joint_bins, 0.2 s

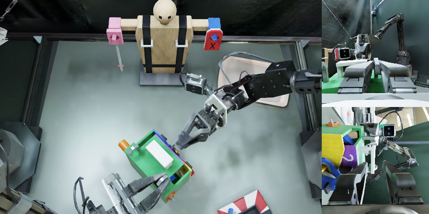R joints -26 9 37 109 69 -48, -6 -14 214, -61 79 -6, -1 6 100, 25. L joints -36 27 32 114 95 -151, -78 19 205, 55 -78 31, -82 -58 1, 8. Camera -176 27 808, 40 0 -92, 2 -100 0

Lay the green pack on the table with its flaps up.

129 128 116 106 120 148 112 128 128 128 128 128 128 0
